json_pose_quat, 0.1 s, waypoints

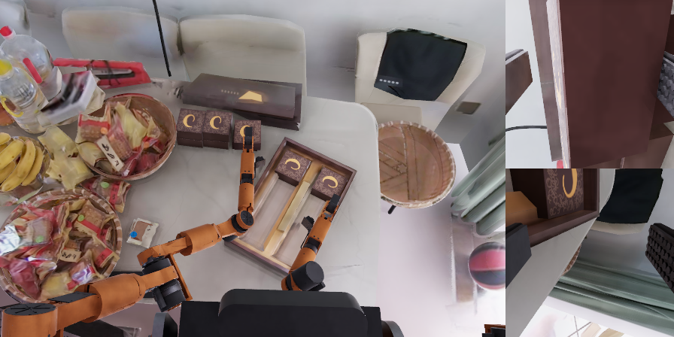R 474 -189 124, 81 -41 -42, 37 -21 91, 71. L 721 57 76, 96 0 -27, -27 0 -96, 71. Camera -38 48 1364, 45 0 -89, 2 -100 2
{"right": {"position": [0.474, -0.189, 0.124], "rotation": [0.455, 0.722, 0.436, 0.287], "gripper": 0.071}, "left": {"position": [0.721, 0.057, 0.076], "rotation": [0.425, -0.563, 0.566, -0.427], "gripper": 0.071}}

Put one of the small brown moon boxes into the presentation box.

{"right": {"position": [0.473, -0.190, 0.124], "rotation": [0.454, 0.722, 0.434, 0.292], "gripper": 0.073}, "left": {"position": [0.721, 0.060, 0.079], "rotation": [0.425, -0.563, 0.567, -0.424], "gripper": 0.066}}
